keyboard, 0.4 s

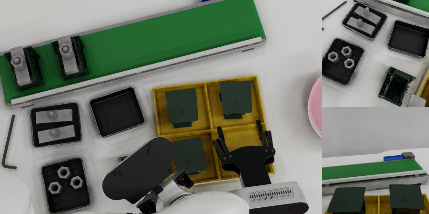R 137 895 176, -14 46 88, 99 -1 16, 61. L -4 838 75, -19 95 25, 79 0 61, 9. Camera 950, 0 97 24, 100 0 0

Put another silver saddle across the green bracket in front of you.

L> a19 f2 w17 x9
